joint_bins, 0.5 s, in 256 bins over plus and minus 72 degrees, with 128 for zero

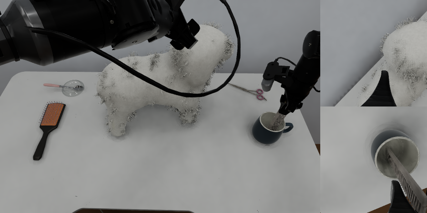R joints -5 123 -86 -2 54 -67, 423 -348 172, 1 -1 -100, 88 -48 1, 35. L joints -51 96 -85 45 36 -23, 413 -14 458, 75 -30 -59, -60 -69 -41, 70. Camera -2 4 708, 62 2 -79, 2 -100 -1

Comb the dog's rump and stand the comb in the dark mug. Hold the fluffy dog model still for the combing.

128 128 129 128 127 127 116 128 128 128 128 128 128 180
